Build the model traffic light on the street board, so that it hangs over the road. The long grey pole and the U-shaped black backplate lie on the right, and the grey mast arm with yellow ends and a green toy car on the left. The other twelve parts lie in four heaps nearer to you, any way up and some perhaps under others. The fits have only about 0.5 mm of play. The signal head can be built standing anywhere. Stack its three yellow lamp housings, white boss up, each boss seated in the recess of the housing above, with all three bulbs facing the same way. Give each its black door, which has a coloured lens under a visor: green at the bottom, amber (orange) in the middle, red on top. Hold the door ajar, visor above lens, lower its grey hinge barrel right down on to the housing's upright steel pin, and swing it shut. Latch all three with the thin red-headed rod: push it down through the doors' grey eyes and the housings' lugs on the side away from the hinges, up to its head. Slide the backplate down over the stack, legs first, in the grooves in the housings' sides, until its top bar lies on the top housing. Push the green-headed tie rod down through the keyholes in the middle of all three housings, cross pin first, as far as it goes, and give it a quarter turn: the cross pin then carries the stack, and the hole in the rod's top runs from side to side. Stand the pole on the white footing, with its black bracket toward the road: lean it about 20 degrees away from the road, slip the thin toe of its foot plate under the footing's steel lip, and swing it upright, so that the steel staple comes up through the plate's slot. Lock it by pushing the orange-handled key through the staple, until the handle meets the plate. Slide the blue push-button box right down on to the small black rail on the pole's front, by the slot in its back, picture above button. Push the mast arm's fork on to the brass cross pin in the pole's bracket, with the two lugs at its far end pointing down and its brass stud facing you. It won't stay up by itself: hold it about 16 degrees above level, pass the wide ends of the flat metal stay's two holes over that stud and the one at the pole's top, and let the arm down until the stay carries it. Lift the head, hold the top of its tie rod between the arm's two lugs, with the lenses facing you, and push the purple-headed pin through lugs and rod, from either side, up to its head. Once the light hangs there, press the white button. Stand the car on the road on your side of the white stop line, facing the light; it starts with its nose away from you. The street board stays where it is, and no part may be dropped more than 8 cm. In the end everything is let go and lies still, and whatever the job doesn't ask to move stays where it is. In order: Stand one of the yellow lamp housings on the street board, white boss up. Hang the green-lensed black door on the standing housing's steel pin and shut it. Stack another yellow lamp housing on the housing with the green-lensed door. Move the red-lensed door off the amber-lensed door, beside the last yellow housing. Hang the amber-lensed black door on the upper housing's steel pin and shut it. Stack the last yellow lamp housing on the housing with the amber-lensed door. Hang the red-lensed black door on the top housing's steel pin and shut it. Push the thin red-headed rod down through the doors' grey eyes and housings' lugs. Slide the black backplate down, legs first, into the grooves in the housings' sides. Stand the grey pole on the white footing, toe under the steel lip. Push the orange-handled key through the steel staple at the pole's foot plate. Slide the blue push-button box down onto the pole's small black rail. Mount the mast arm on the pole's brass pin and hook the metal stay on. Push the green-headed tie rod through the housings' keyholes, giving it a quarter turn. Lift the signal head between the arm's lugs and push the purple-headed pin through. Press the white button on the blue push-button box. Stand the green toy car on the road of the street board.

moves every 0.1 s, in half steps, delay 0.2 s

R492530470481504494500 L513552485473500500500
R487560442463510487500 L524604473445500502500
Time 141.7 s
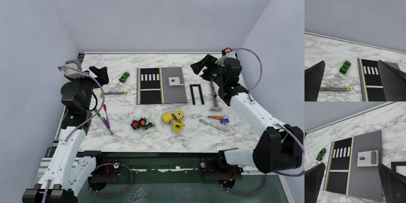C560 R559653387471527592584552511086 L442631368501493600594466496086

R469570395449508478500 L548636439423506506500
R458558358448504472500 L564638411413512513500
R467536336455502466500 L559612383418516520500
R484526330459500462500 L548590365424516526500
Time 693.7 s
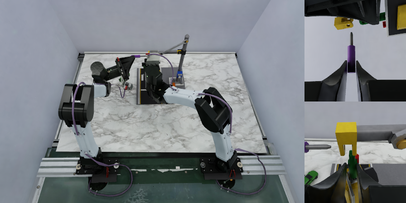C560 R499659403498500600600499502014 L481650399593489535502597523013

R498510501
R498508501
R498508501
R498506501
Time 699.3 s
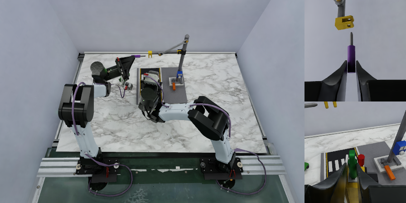C560 R503665381520495598598501480013 L481650399593489535502597523013

R494502496498460501490
R496502497498462501490
R498502496498462501490
R498502496498462501490
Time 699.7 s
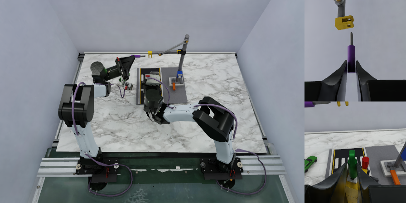C560 R502665380503494600600500497014 L481650399593489535502597523013

R499502494498464501490
R499502494498464501490
R501502493498466501490
R501502493496466502490
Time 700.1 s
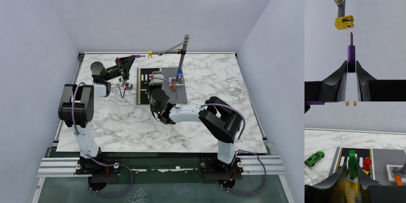C560 R501665380488494599599499512014 L481650399593489535502597523013

R502502490496466502490
R502502490496466500490
R503504488497466499490
R503504488497466499490
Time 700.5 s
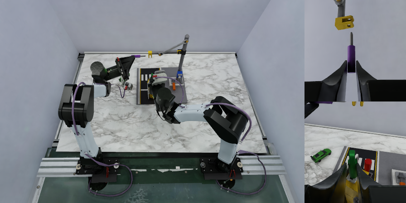C560 R501665380474494596596499526014 L481650399593489535502597523013

R503504488497468499490
R505504487497468499490
R504504485497468499490
R506504484496468497490
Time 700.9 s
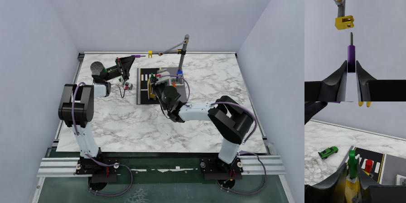C560 R501665380461494592592500540014 L481650399593489535502597523013

R505504482496470497490
R506504481496470497490
R506504481496470497490
R506504481496470497490
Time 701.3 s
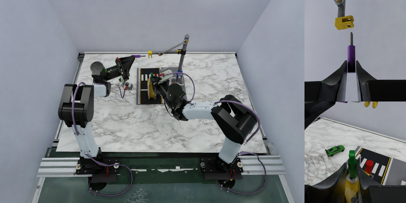C560 R501665380449494586586500551014 L481650399593489535502597523013

R506504481496470497490
R508504480496478497490
R508504480496486497490
R508504480496492497490
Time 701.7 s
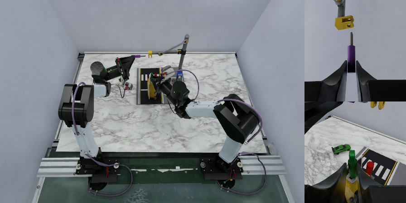C560 R501665380438494578579500562014 L481650399593489535502597523013

R509504482496494497490
R512504483495496498490
R512506483495496498490
R508504485
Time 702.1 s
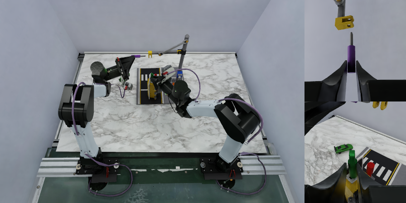C560 R501665380437494577577500563014 L481650399593489535502597523013

R505504491
R504504498
R504504503
R504504503
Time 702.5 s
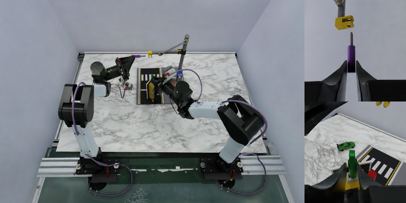C560 R502665377435495576576500565014 L481650399593489535502597523013

R504504503
R502504504
R502504504
R501504502
R502504504
R501504502
R501504502
R503504501499494498490
R503504501499488498490
R502504499499480498490
R502504499501476497490
